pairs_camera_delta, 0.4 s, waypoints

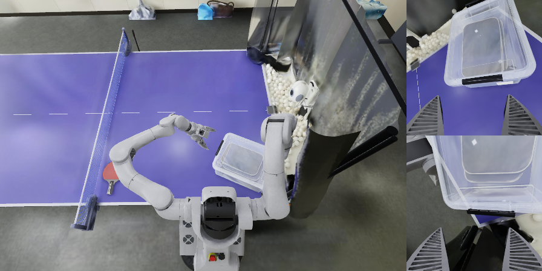R 467 197 1300, 10 79 60, 48 -57 67, 118. L 49 27 1397, 57 31 76, -39 92 -9, 119. Camera 1517, -2 -47 -88

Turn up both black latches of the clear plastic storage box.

R: position x=+1 y=+0 z=+0 rotation rx=-0.1 ry=+0.2 rz=+0.0 grip=+2 | L: position x=-3 y=+0 z=+3 rotation rx=-0.1 ry=-0.7 rz=-0.1 grip=+1
